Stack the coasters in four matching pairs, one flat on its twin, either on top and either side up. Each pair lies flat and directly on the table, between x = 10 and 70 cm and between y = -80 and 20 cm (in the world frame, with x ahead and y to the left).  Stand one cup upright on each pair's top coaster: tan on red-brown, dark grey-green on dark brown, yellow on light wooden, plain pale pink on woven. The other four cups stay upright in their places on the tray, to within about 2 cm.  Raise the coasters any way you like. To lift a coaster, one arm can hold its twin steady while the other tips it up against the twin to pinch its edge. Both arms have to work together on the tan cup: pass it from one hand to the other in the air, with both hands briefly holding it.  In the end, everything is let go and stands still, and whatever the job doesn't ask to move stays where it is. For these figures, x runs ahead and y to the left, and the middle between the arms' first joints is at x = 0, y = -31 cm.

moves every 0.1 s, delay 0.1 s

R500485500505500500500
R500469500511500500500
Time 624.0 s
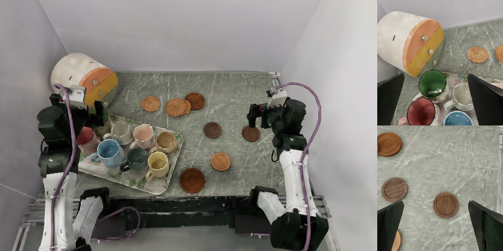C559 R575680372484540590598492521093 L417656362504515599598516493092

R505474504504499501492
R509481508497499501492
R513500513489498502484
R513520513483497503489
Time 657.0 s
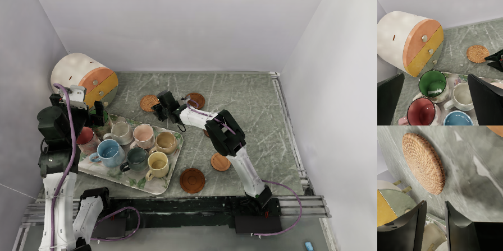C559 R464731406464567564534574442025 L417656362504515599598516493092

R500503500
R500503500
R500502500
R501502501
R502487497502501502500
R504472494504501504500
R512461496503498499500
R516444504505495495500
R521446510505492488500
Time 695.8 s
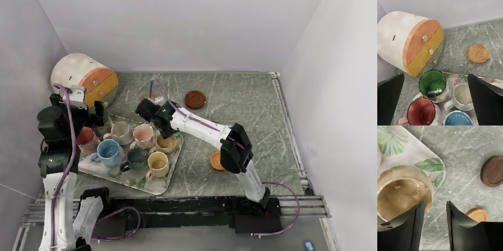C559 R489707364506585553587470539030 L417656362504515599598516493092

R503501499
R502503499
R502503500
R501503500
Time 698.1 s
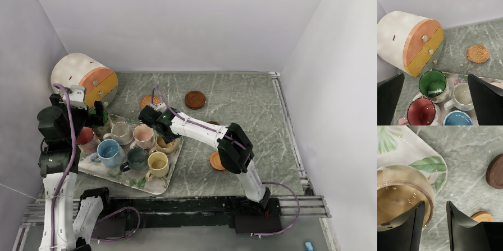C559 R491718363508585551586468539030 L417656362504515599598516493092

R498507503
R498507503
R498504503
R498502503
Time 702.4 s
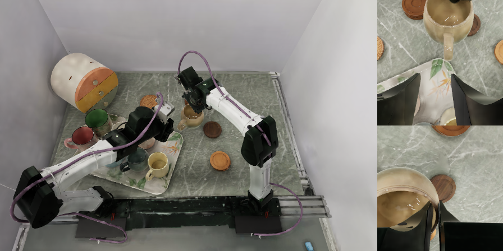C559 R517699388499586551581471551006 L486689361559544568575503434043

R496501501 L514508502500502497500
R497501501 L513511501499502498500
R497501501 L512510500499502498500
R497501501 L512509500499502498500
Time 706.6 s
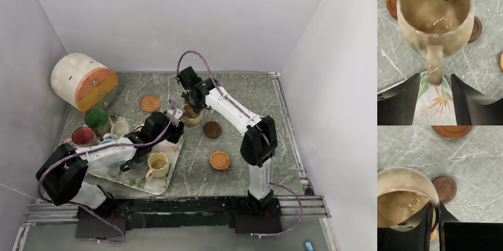C559 R516699388498586552580471552006 L496705367560543568575501434043

hold
L501499500500501500460
L501499500500501500460
L501499500500501500471
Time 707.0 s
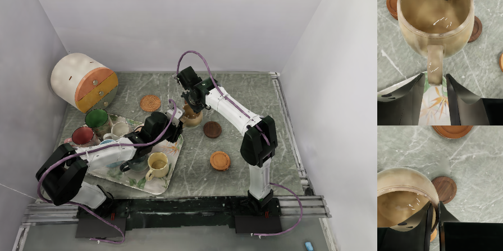C559 R516699388498586552581471552006 L496705367560543568575501434016

L500499500500501500485
L500499500500501500485
L501499500500501500485
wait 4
R500500499500500500527
R500500499500500500527
R500500499500500500523
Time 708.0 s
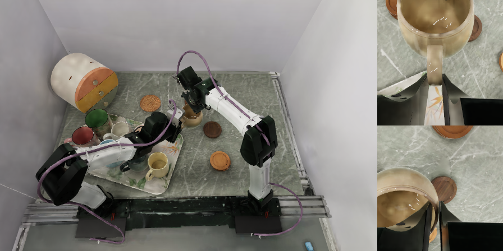C559 R516699388498586552581471552031 L495708365559548565574500433017

L504487506505500496490
L507477510508499493490
L507475511509499492490
L507476511509499492490
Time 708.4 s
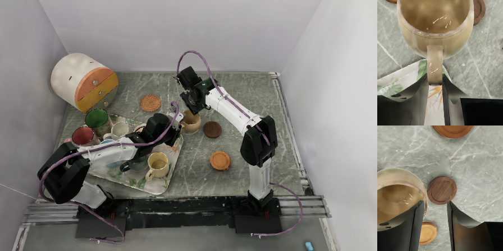C559 R516699388498586552581471552032 L494711364558552563574500433017

R499485499503500502500 L506477510508499493490
R497470498507500504500 L505480508507499494490
R496465498508500504500 L503485505505499496490
R505457498507500504500 L501488504504499497490
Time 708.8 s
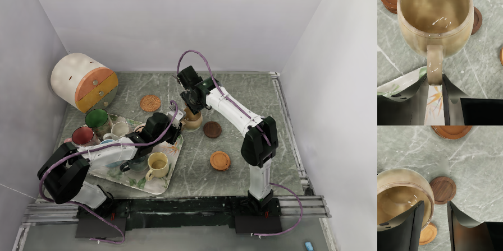C559 R516695388496584555581471551032 L496707366560546566574500433017

R514457497504500502500 L500492503502499498490
R524461496 L499497502
R534469494498500498500
R544476492497500497500 L499503499
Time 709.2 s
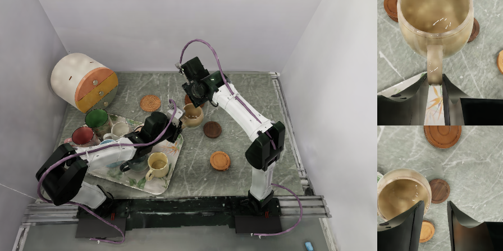C559 R519681389493579561583471548032 L497704366561543567574500433017

R547482489496498497500 L499503499
R547488485495497499500 L499503499
R545497482494497500500 L499503500
R545507479492497501500 L499503499
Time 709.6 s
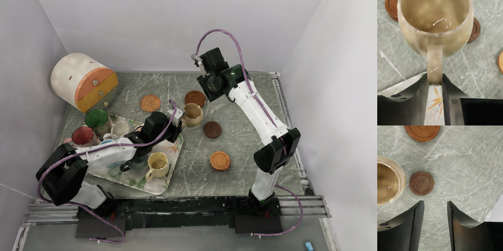C559 R532673388494578562584470545032 L497704366561543567574500433017

R529512483493496500500 L499503499
R527513483493496502500 L499502499
R527514482493496504500 L499503499
R534515479493496506500 L500503499
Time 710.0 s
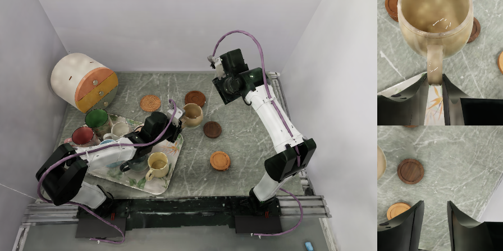C559 R545673382493581559585473546032 L497704366561543567574500433017

R526511485495497505500 L500502498
R523509485496496506500 L503502507
R522511485496495506500 L506501516
R530517481494495507500 L510500525
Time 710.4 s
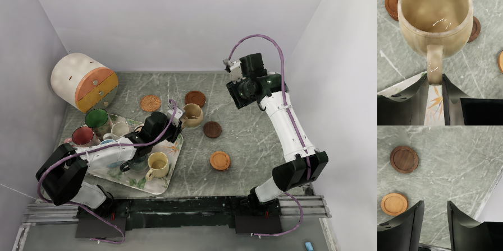C559 R556673377490581557586479546032 L497705367560543567574500433017

R524514486495497506500 L510499522
R521512486496495507500 L513502527
R521514484495494508500 L515503529
R527518479493494509500 L520504538
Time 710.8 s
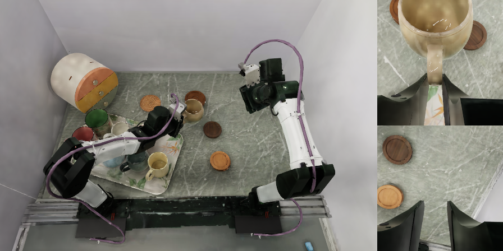C559 R567674373487581557588483544032 L499704375559544568576500435017

R521515483494496507500 L516504529
R518515481494494508500 L516504530
R518516479493493509500 L517504531501503500490
R526518476492494510500 L521503538501503500490
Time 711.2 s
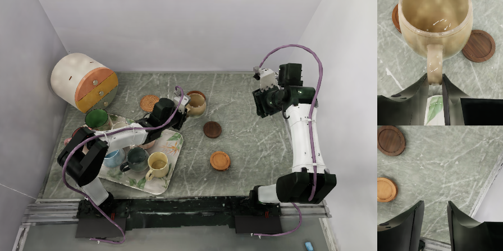C559 R577675369485581556590488542032 L503706384558544568576500435017

R525517477492495510500 L520506540
R514516480493493510500 L516509535
R505515483494492509500 L514511529
R502515486494492509500 L513511523500503500490
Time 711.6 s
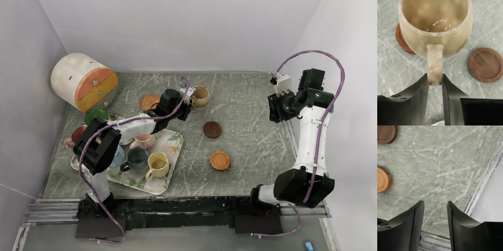C559 R588676364482582555591492541032 L507707396558543569577500436017

R499514489495493508500 L511509516500503500490
R495514492495494508500 L509509511500503500490
R491513495495495507500 L508509509500503500490
R490513496495495507500 L507509509500503500490
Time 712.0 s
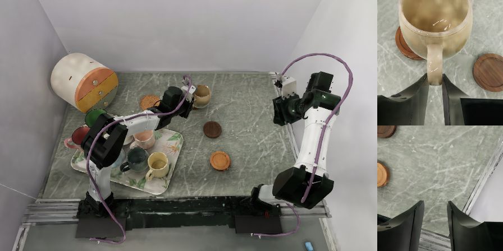C559 R590676362480582554590493543032 L509710399557544569577500436017

R491513496495496507500 L507509509501503499490
R491513496495496507500 L507509509501503499490
R492512497495497506500 L507508509502503499490
R495510498496499505500 L508505510502503498490
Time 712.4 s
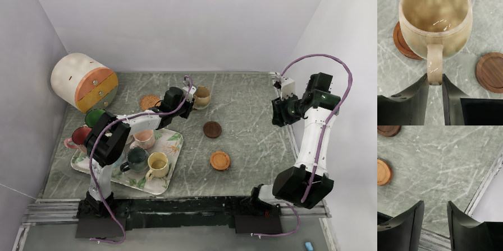C559 R589677361477582552589496545032 L509714400557546568577500436017

R498506500498500503500 L508501509503503498490
R499502500 L508496509503503497490
L508494508504503497490
L508493508504503497490
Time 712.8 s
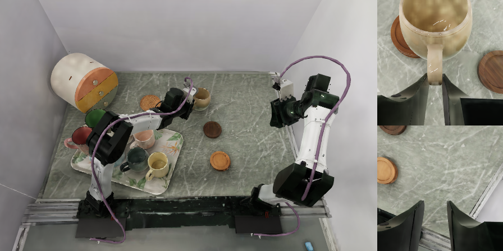C559 R588680361473582550589501546032 L509716401557547568577500436017

L507494507504503497490
L507495507503503498490
L506496506503503498490
L505497504
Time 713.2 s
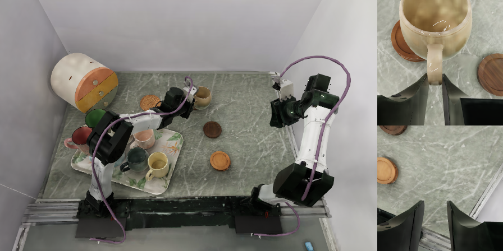C559 R588680361473582550589501546032 L510715402558545568576500435017

L502499501
hold
hold
hold
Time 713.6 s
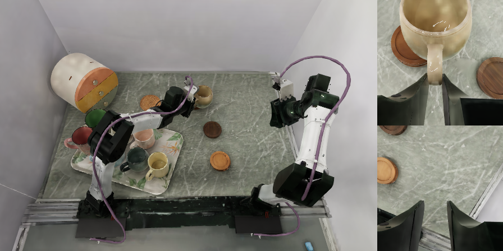C559 R588680361473582550589501546032 L511714403560543567575500433017

L499502499
L499502499
L499502499
L499502499
L499502499
hold
L490502511503499496490
L483502520506499493490
L479502526508499491490
L478507524506499493490
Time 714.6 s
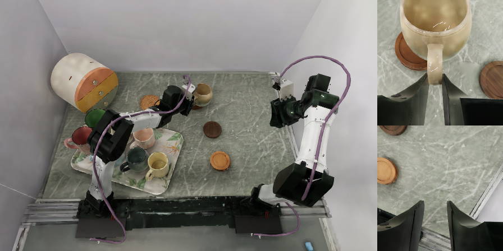C559 R588680361473582550589501546032 L508713408561537570575499434017

L484510517503501496490
L493510507501503498490
L500511500501504499490
L505511495501504499490
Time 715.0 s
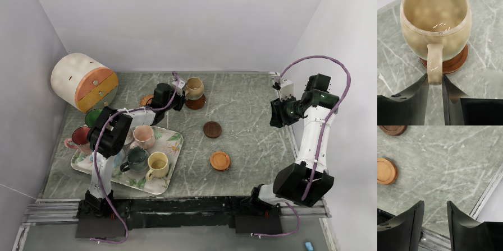C559 R588680361473582550589501546032 L501716415560534573578499437017

L505510495501503499490
L503512495
L502514494
L502515493
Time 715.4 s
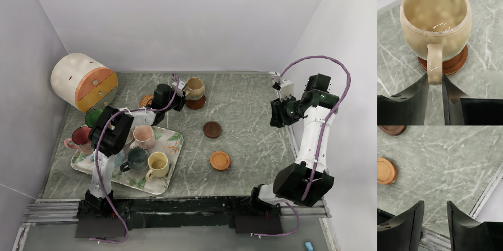C559 R588680361473582550589501546032 L502717415561531573577499436017

L501516492
L501516492
L501514492
L502512493499502501515
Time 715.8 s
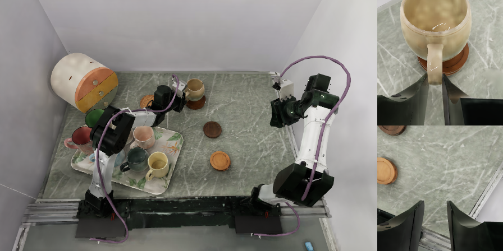C559 R588680361473582550589501546032 L502719415561531572577499436017

L501510492499502501515
L501509492498502501514
L498521488494502504500
L497528486491501505500
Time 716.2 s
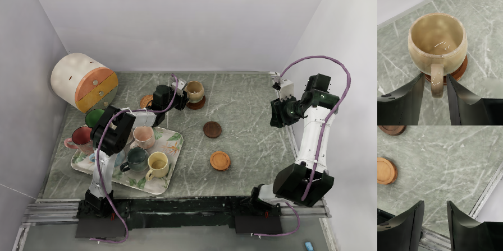C559 R588679361473582550589501546032 L504714417563523574576500435030

L496529486490501506500
L496529487490501506500
L496526488491501505500
L498520490493501504500
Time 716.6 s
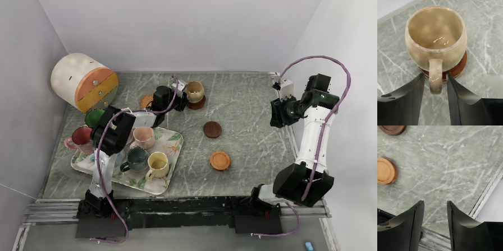C559 R588679361473582550589501546032 L503717416563526573576500435030

L499514493495500503500
L500507496497500502500
L501502499
hold
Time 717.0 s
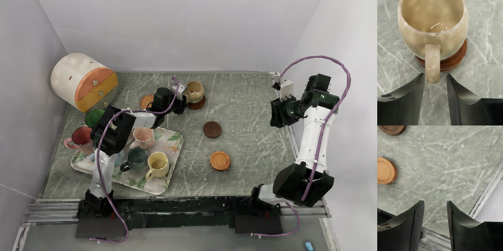C559 R588679361473582550589501546032 L502721413562533571575498434030

L502498501
L501497501
L501497502
L500497503
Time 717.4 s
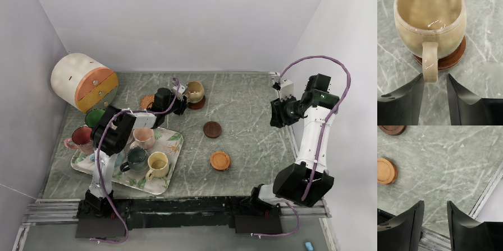C559 R588679361473582550589501546032 L502722413563533570575498434030

L500497503
L500497503
L500497503
L500497502
L496490495502500498510
L492482489504500498510
L487461483506500496507
L484437482508500494500
